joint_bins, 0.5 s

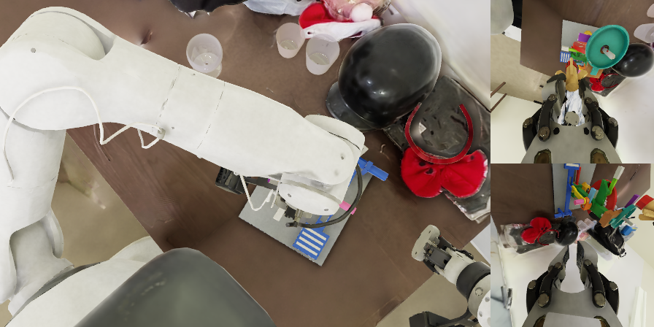R joints 64 -46 -70 -101 -117 13 -45, 436 -186 302, 13 61 -78, -37 76 53, 13. L joints -52 -77 27 -96 138 1 74, 346 17 349, -1 2 -100, 92 40 0, 22. Camera 203 -3 1264, 13 12 -98, 69 -72 0

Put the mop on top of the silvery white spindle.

128 128 128 128 128 128 128 27 116 138 147 147 131 185 137 0
